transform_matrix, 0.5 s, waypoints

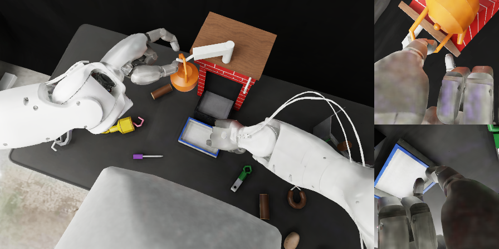R 426 -58 53, 18 -3 -98, -20 -98 -1, 12, tips -42 -88 192, -40 -103 191, -22 -78 96, -3 -81 91, 17 -87 82. L 503 102 376, 40 -77 -50, 88 47 -1, 24, tips -40 87 193, -40 118 194, -17 82 97, 2 84 90, 22 86 82. Camera 197 -12 875, 30 9 -95, 28 -96 0
right matrix: 0.963 -0.200 0.181 0.426 -0.198 -0.980 -0.027 -0.058 0.183 -0.010 -0.983 0.053; gripper: 0.012; thumb: -0.042 -0.088 0.192; index: -0.040 -0.103 0.191; middle: -0.022 -0.078 0.096; ring: -0.003 -0.081 0.091; little: 0.017 -0.087 0.082
left matrix: -0.241 0.885 0.399 0.503 0.443 0.466 -0.766 0.102 -0.864 -0.008 -0.504 0.376; gripper: 0.024; thumb: -0.040 0.087 0.193; index: -0.040 0.118 0.194; middle: -0.017 0.082 0.097; ring: 0.002 0.084 0.090; little: 0.022 0.086 0.082

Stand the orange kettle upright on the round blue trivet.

right matrix: 0.963 -0.201 0.182 0.426 -0.199 -0.980 -0.026 -0.058 0.183 -0.011 -0.983 0.053; gripper: 0.014; thumb: -0.042 -0.088 0.191; index: -0.040 -0.102 0.190
left matrix: -0.234 0.885 0.403 0.509 0.442 0.466 -0.767 0.089 -0.866 -0.001 -0.500 0.368; gripper: 0.000; thumb: -0.035 0.096 0.187; index: -0.036 0.106 0.188
